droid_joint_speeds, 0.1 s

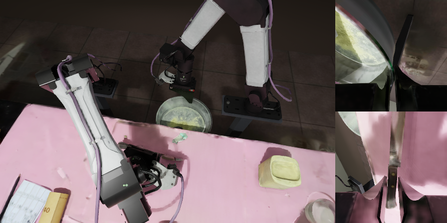R joints 38 138 111 -86 -31 -51, 235 -45 44, -59 20 -78, 79 -7 -61, 17. L joints -111 115 50 -31 -16 -20, -48 84 -59, 30 0 -95, -95 4 -30, 6. Camera 409 71 637, -48 -8 -87, -17 99 0

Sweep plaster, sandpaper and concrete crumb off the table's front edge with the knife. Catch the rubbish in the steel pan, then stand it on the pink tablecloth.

[0.05, -0.12, -0.25, 0.17, 0.00, 0.05, 1.00, 0.00, 0.00, 0.00, 0.00, 0.00, 0.00, 1.00]
